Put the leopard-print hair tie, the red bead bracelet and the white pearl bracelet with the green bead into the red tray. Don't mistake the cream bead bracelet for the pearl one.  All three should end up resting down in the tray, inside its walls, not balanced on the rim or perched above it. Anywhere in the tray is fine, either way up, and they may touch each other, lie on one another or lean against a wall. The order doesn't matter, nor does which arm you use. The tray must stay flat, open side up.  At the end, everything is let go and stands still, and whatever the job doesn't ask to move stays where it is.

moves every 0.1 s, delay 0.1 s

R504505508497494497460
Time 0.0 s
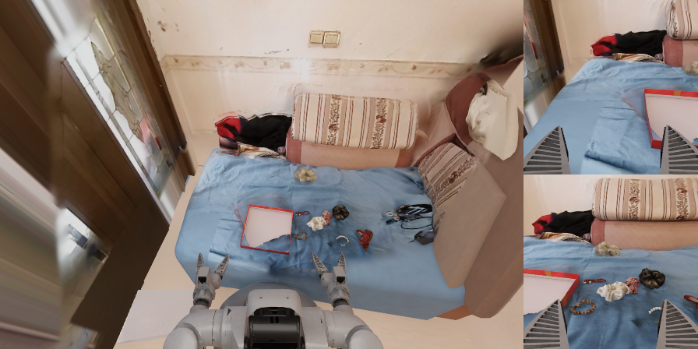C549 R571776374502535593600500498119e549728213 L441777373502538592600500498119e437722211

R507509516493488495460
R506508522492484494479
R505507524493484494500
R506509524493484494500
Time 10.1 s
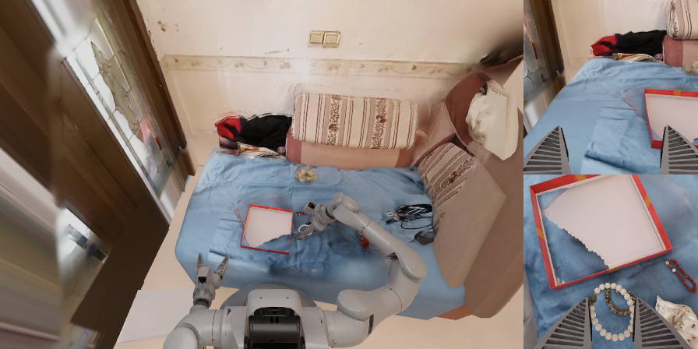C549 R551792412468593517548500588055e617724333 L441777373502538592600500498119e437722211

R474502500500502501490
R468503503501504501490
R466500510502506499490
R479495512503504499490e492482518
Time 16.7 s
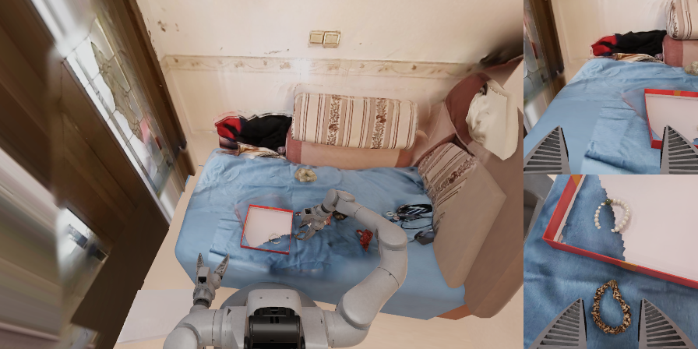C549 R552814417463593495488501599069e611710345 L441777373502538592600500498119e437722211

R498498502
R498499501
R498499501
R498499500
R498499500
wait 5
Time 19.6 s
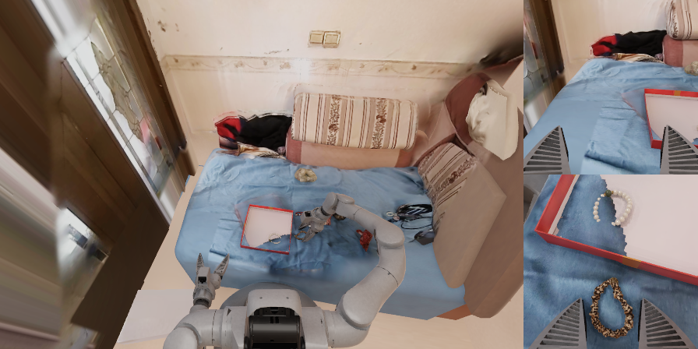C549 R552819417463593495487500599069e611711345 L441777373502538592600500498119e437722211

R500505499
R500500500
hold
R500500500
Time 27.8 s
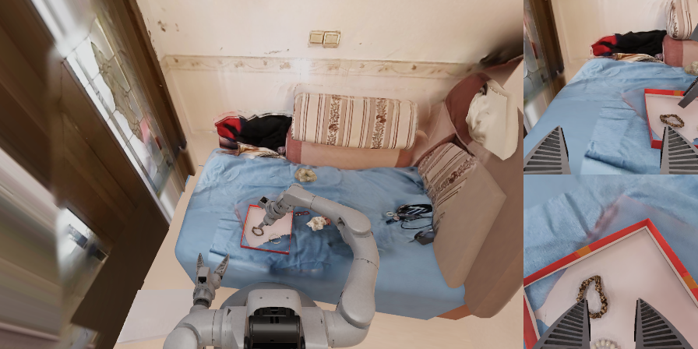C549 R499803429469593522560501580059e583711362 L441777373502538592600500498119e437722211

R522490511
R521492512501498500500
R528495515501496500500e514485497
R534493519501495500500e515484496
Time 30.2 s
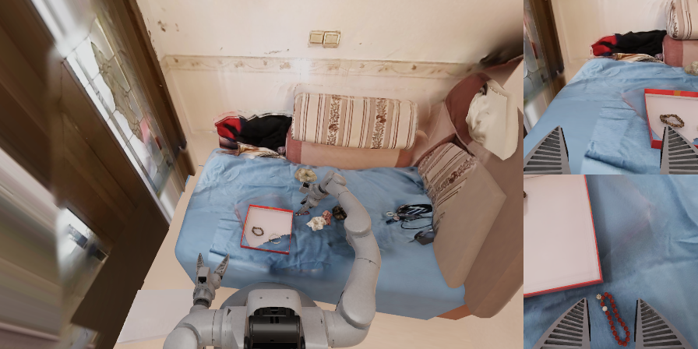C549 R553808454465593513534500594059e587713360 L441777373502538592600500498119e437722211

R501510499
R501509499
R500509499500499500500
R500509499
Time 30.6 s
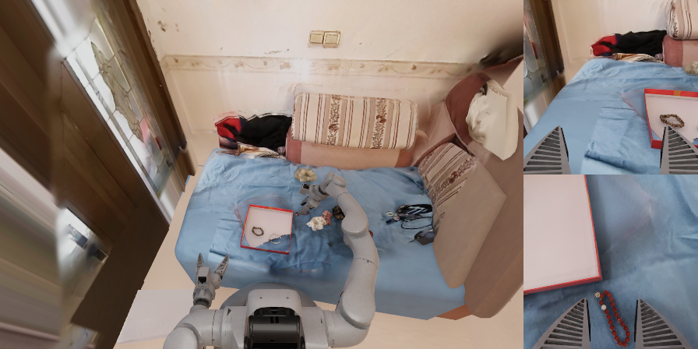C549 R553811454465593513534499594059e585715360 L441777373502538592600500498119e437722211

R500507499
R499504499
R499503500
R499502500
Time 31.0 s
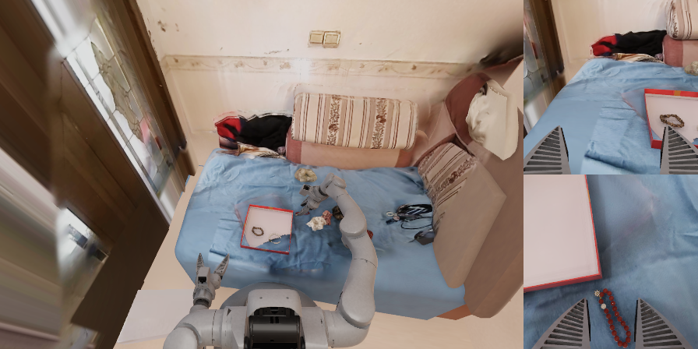C549 R554813454465593513534500594059e584717360 L441777373502538592600500498119e437722211

R499502499
R499502499
hold
hold
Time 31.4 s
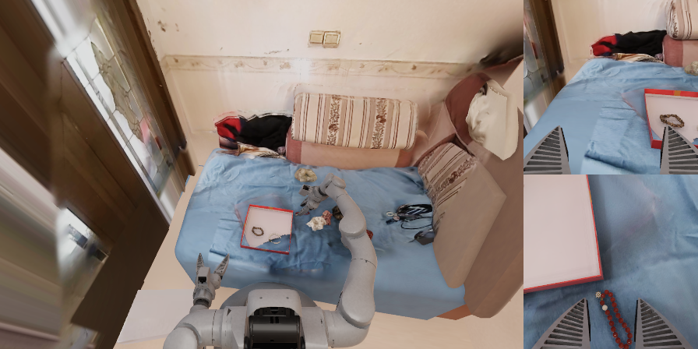C549 R553813454464593513533500594059e584717360 L441777373502538592600500498119e437722211

hold
R503502501
R505503500
R503503499
R504504499e490507501
R504505499e486509501
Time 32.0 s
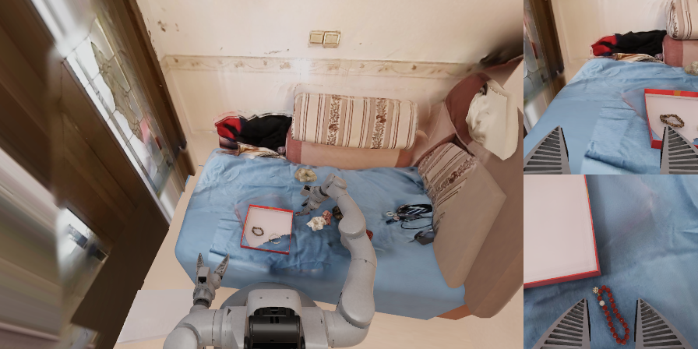C549 R555813455465593514533499594059e583718360 L441777373502538592600500498119e437722211

R505510495e486508501
R506511495e485506501
R502509496e484505502
R500509496498499500500e487504501
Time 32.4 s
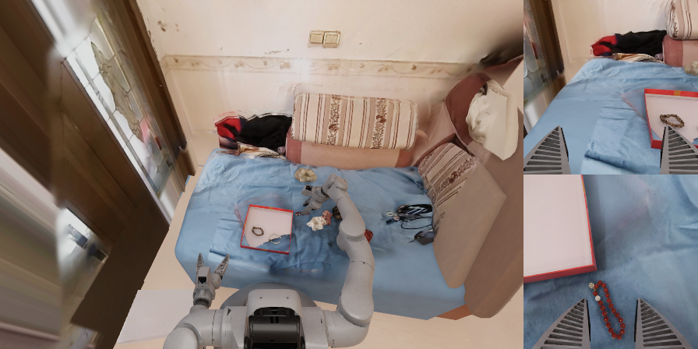C549 R557814455465593514534498594059e579722360 L441777373502538592600500498119e437722211

R500512494e491502501
R496502503e497499501
R496503502e504500499
R498502503e504500499
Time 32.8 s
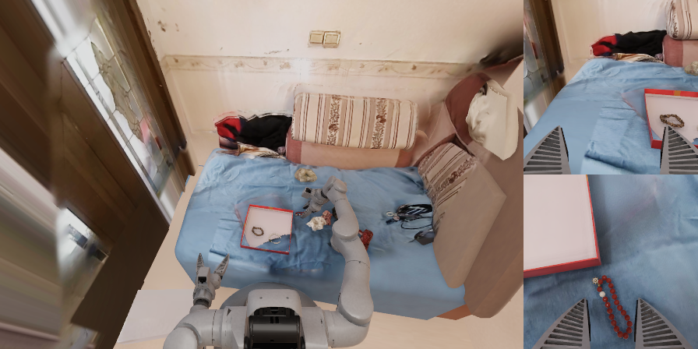C549 R558818453465593512533500594059e575724360 L441777373502538592600500498119e437722211

R498502502e503500499
R499504500e503501499
R499505500e503501499
R499505501
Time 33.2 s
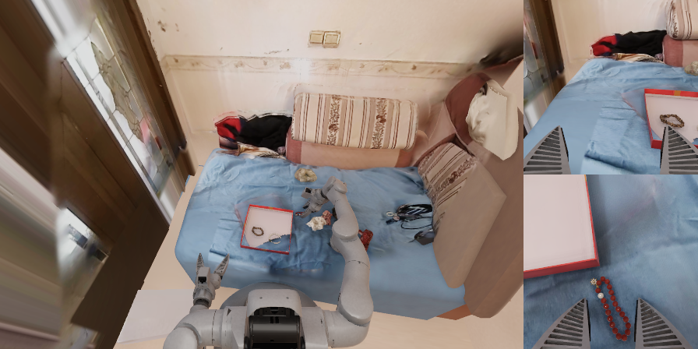C549 R557819454465593513534499594059e574724360 L441777373502538592600500498119e437722211

R499505500e503502499
R499505501e503502499
R499505501e503502499
R500500500500500500500
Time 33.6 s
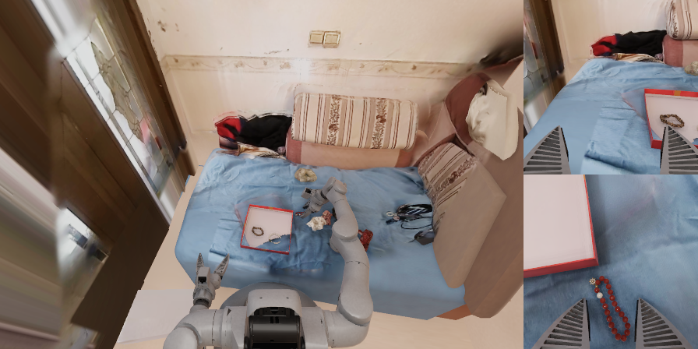C549 R557819454465593513534499594060e573725360 L441777373502538592600500498119e437722211

R500500500500500500495
R500500500500500500495
hold
R500499501
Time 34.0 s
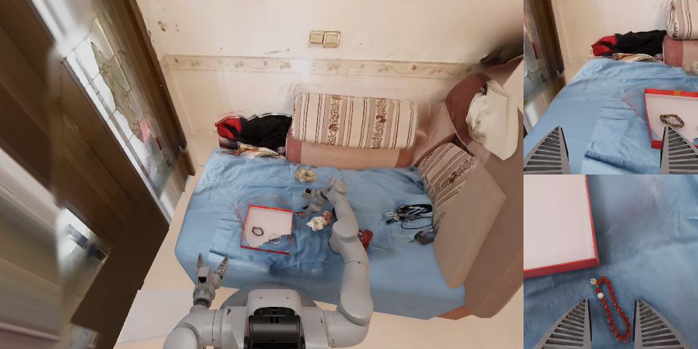C549 R557819454465593513534499594055e573725360 L441777373502538592600500498119e437722211

hold
R500499500500500500460
R500499500500500500460
R501499501500500500474
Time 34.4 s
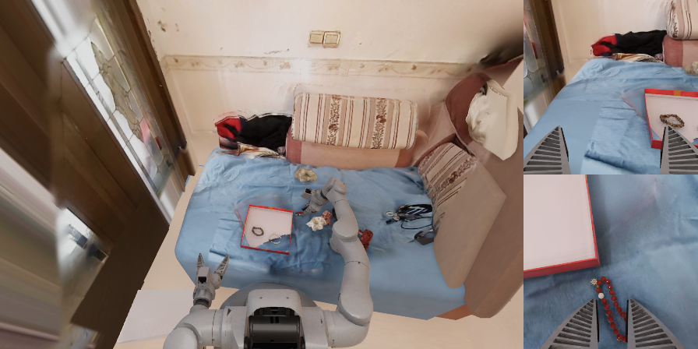C549 R557819454465593513533499594027e573725360 L441777373502538592600500498119e437722211

R501499501500500500491
R501499501500500500491
R501499501500500500491
hold
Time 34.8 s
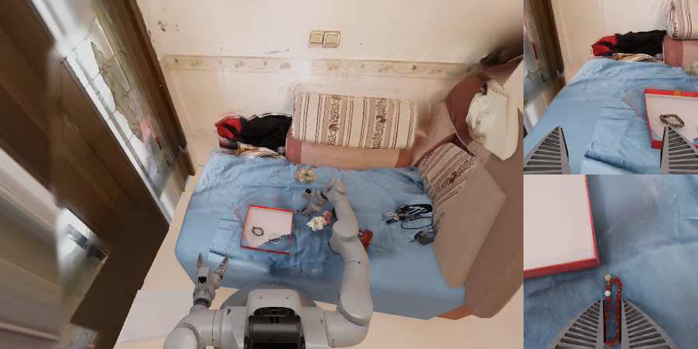C549 R557819454465593513534499594018e573724360 L441777373502538592600500498119e437722211

hold
R500495500
R500492500
R500480501e540486495
R501471500e549481494
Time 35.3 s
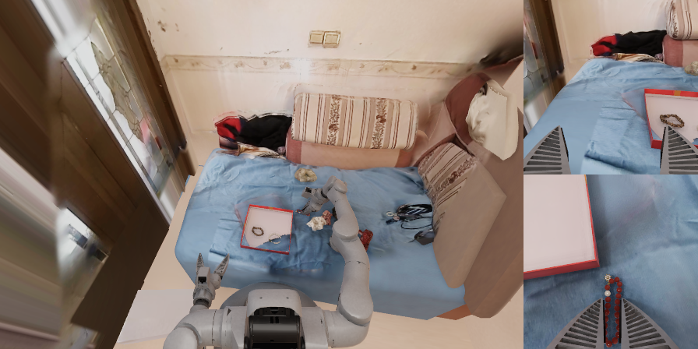C549 R557817454465593513533500594018e575723360 L441777373502538592600500498119e437722211

R504462500e538479496
R504463501
R503477501
R502490501
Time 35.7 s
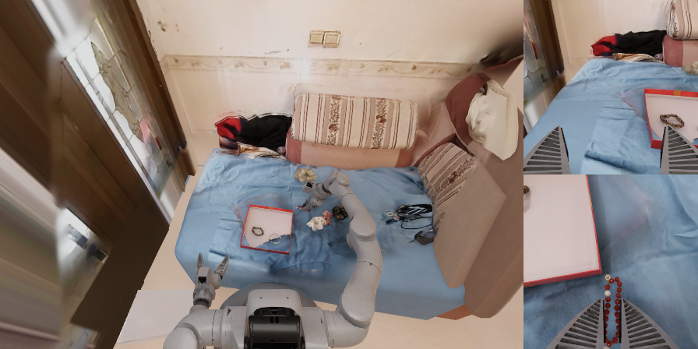C549 R557805454465593513533499594018e588716359 L441777373502538592600500498119e437722211

hold
hold
hold
hold
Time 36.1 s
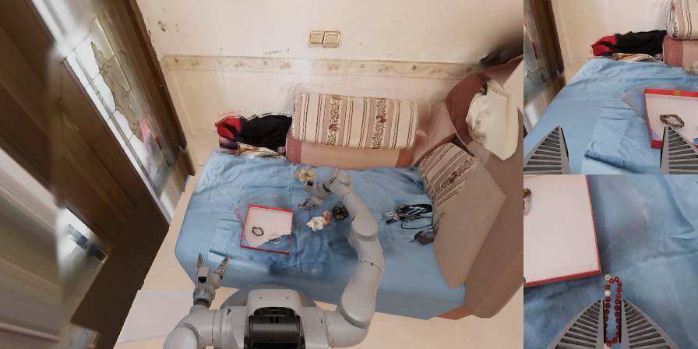C549 R557804454465593513533499594018e589715359 L441777373502538592600500498119e437722211

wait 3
R489498496
R478495492500501500490
R470494490500506500490
R467495489500509500490
R469496487500509500490
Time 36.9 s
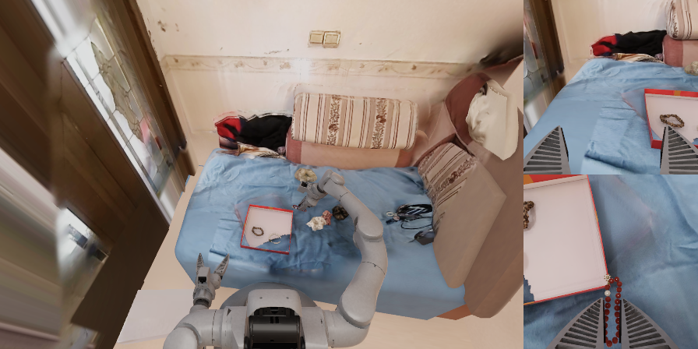C549 R548802451466593515538499592018e593714357 L441777373502538592600500498119e437722211

R469499486500509501490
R467503485499510501490
R466506483498511500490
R478506487498506500490
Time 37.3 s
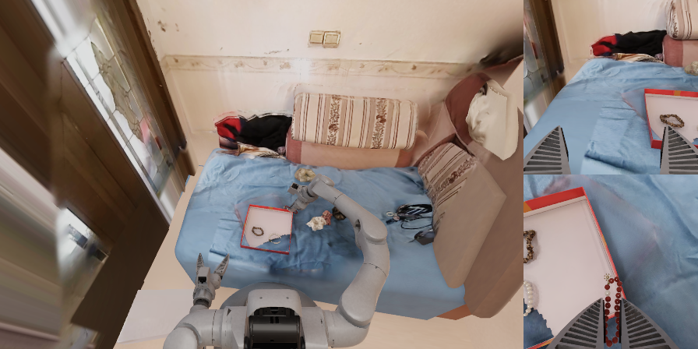C549 R536800448468592521551498586018e593715357 L441777373502538592600500498119e437722211

R478514486498505500490
R473518488499509500490
R470522483499508500490
R481518485498504500490
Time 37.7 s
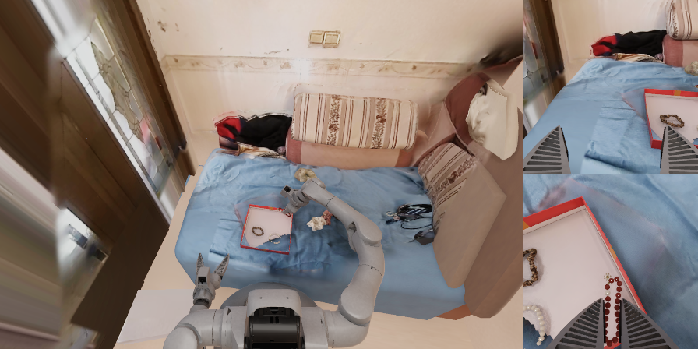C549 R526803445471592525561498579018e589720357 L441777373502538592600500498119e437722211

R488520489498503501490
R491519495499503501490
R492521493498502500490e497505499
R492516494499502500490e499501500
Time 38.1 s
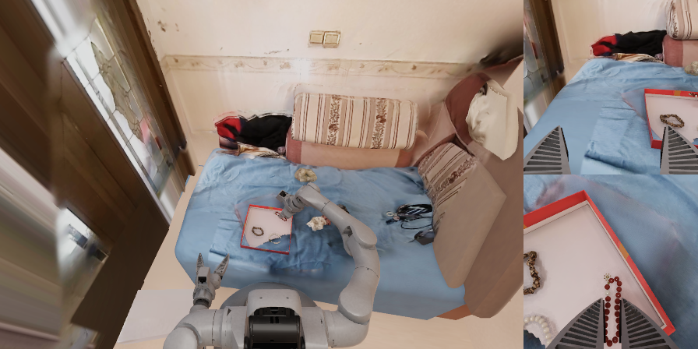C549 R522810441472593524565499576018e586726356 L441777373502538592600500498119e437722211

R494507501
R496506500
R495509497
R496509498
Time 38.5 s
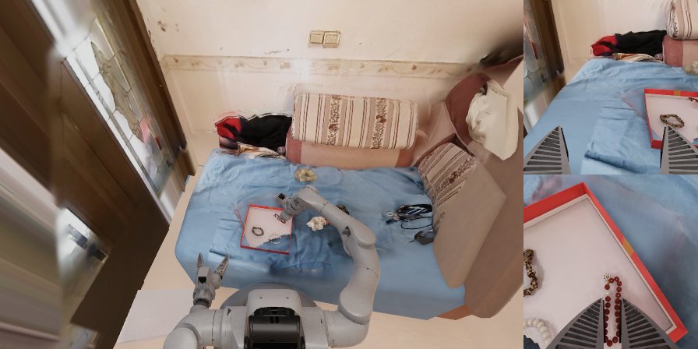C549 R521813441473593525566499575018e585726356 L441777373502538592600500498119e437722211

R497509498e502496501
R498509498e503495501
R499500504
R499500503
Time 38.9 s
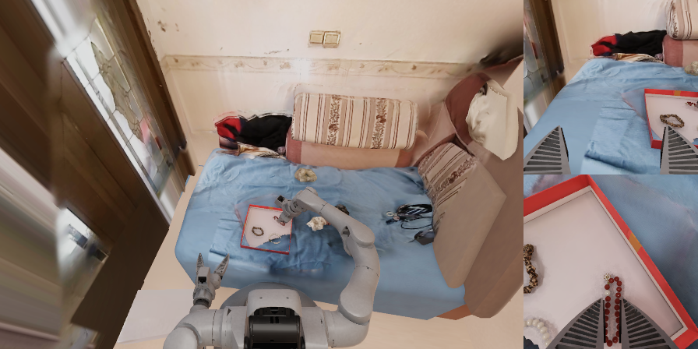C549 R521817440473593525565499576018e586726356 L441777373502538592600500498119e437722211

R499503500
R498503500500501501516
R498503500500500501516
R498502499499500501512e502494502
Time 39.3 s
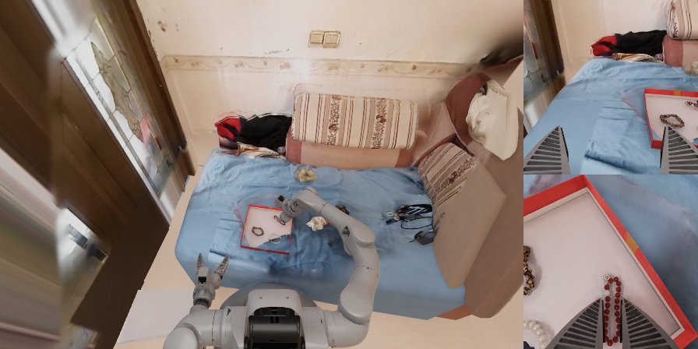C549 R521817441472593525566499575026e586725356 L441777373502538592600500498119e437722211

R499502499e502494502
R499496504
R498499502
R499500500
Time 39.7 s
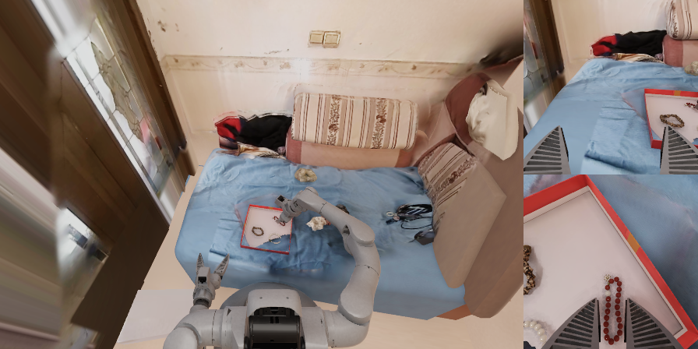C549 R521817441472593525566500575032e586724356 L441777373502538592600500498119e437722211

hold
R498500500
R498500500
R498490499
R498481499
R499467500
R500458500
